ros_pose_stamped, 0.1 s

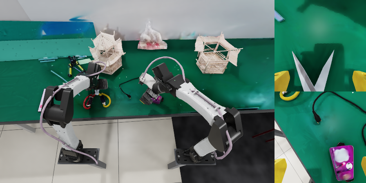R 305 -54 166, 27 49 -83, 87 -50 -1, 93. L 420 254 30, 40 4 -92, 12 -99 1, 77. Camera -112 -1 929, 48 0 -88, 0 -100 0
right_pose: {position: {x: 0.3050, y: -0.0545, z: 0.1662}, orientation: {x: -0.828, y: -0.479, z: -0.250, w: 0.149}}
right_gripper: {position: 0.0935}
left_pose: {position: {x: 0.4198, y: 0.2539, z: 0.0302}, orientation: {x: -0.977, y: -0.058, z: -0.205, w: 0.009}}
left_gripper: {position: 0.0773}

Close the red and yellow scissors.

right_pose: {position: {x: 0.3051, y: -0.0544, z: 0.1662}, orientation: {x: -0.828, y: -0.479, z: -0.250, w: 0.149}}
right_gripper: {position: 0.0940}
left_pose: {position: {x: 0.4121, y: 0.2604, z: 0.0129}, orientation: {x: -0.980, y: -0.057, z: -0.188, w: 0.014}}
left_gripper: {position: 0.0759}
